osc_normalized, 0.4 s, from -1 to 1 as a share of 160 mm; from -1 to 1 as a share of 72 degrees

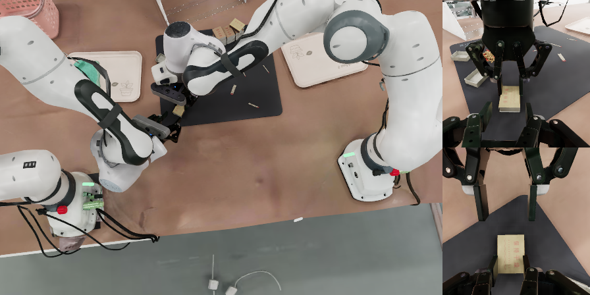R 280 117 22, -22 13 -97, 52 86 0, 37. L 222 150 50, 73 -46 -50, -54 -84 0, 50. Camera -163 3 1040, 25 -2 -97, -11 -99 -1

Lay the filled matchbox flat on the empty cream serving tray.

[0.012, -0.023, 0.112, 0.000, 0.000, 0.000, 0.16, -0.003, 0.001, -0.003, 0.000, 0.000, 0.000, -0.13]
